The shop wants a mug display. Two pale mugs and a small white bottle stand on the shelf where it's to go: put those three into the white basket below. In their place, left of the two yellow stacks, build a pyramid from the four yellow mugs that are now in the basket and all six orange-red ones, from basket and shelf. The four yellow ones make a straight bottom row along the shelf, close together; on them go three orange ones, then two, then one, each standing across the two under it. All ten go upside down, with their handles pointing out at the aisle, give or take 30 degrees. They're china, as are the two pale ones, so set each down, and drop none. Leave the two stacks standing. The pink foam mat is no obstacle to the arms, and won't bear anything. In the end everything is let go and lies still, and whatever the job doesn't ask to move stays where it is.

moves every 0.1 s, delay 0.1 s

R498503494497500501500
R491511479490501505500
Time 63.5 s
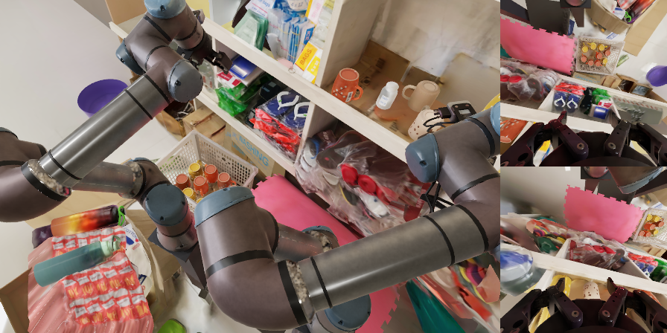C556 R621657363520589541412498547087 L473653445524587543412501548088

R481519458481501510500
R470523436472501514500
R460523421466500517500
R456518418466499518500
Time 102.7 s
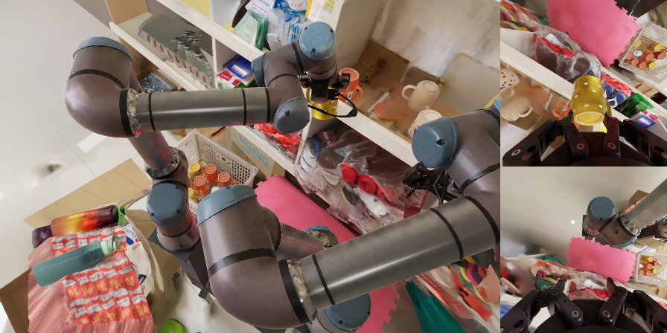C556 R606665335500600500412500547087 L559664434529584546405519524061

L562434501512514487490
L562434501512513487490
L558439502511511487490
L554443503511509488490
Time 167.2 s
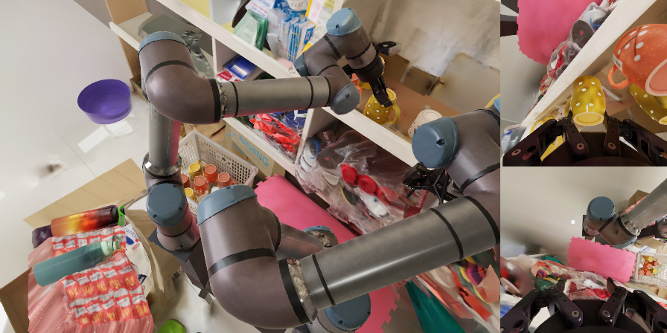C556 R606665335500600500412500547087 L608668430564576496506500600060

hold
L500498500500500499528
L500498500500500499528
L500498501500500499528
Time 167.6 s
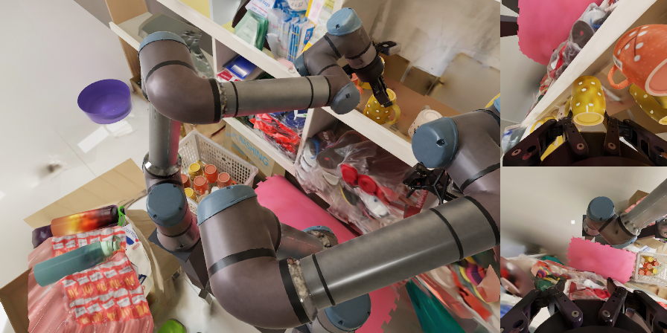C556 R606665335500600500412500547087 L608668430564577496506501600060

L500498500500500499528
L501498501498494502527
L502498502496487504508
L503497503494480506500
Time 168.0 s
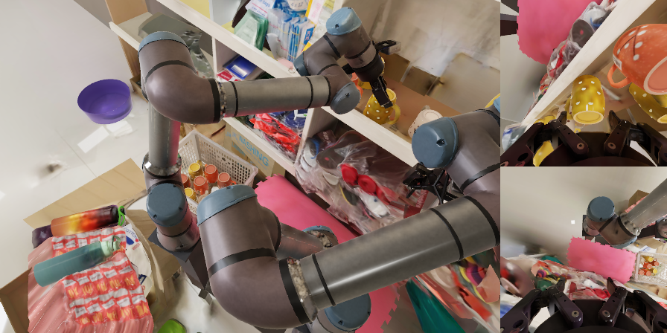C556 R606665335500600500412500547087 L608668430564576497504501600088

L504496503492476508500
L503496504491473509500
L503497504491471509500
L502499504491469509500
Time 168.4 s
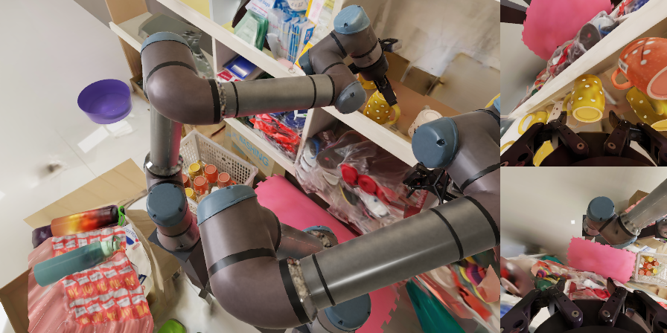C556 R606665335500600500412500547087 L608666431560580503485507599088

L501501504492469510500
L500501505492468509500
L500502505493468509500
L499503505493468509500
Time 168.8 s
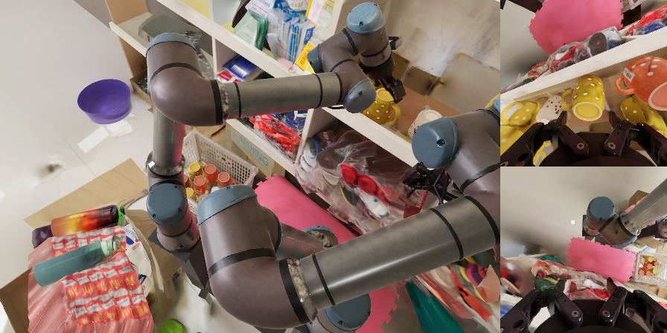C556 R606665335500600500412500547087 L609666432552585512460512591088

L498503504494468509500
L497504504494467509500
L497504503495467509500
L496505503496467509500
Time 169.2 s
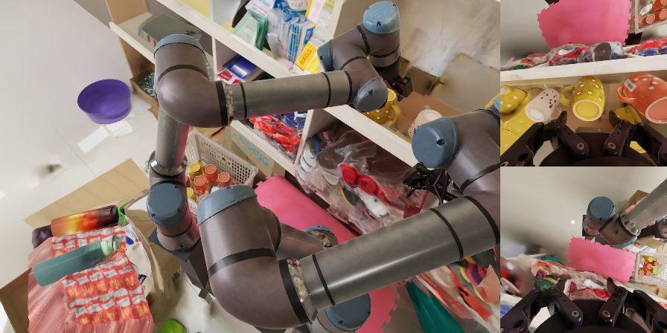C556 R606665335500600500412500547087 L608666433543588519439513578088

L496505502497467508500
L496505501497467508500
L496505500498467508500
L496506499498468507500
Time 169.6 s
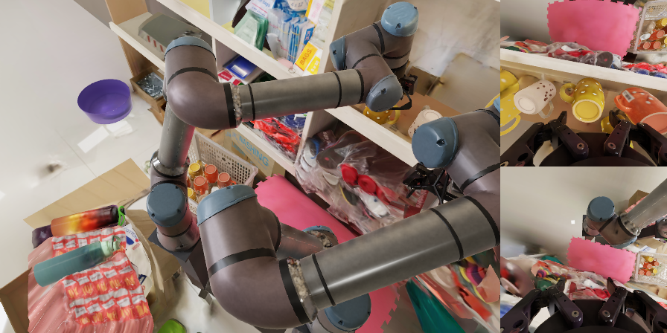C556 R606665335500600500412500547087 L607667434529592526417510555088

L496506499499470507500
L496506499500475505500
L497505498500478505500
L498505498500481504500
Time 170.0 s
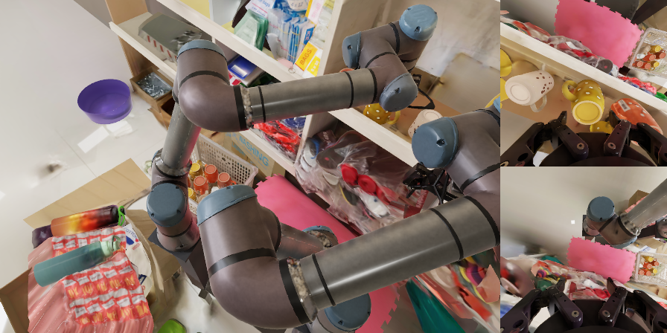C556 R606665335500600500412500547087 L606668434517594531406507532088

L498505497500483503500
L498505497500485503500
L499505497501487503500
L499505497501488503500
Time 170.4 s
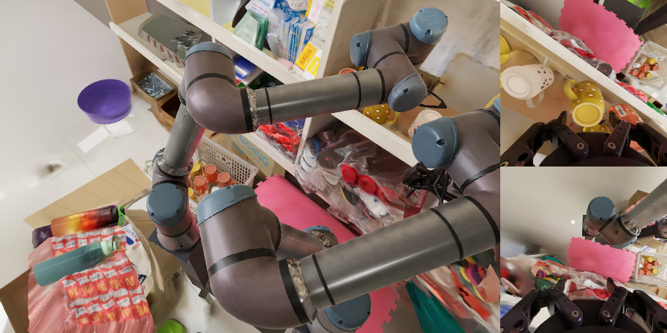C556 R606665335500600500412500547087 L605669433510594533402504518088

L499505497501489503500
L499505497501490502500
L500505497500490502500
L500505497500490502500
